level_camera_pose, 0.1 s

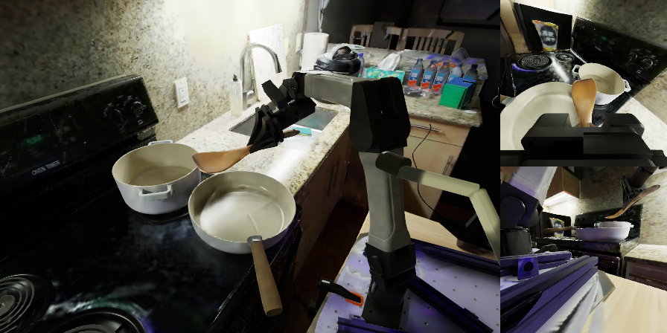R 6 408 709, -87 40 -28, -38 -19 90, 16. Camera 629, 0 55 83, 100 0 0
R501602427413540472462481590016

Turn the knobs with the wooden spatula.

R506603419416541465456487589000
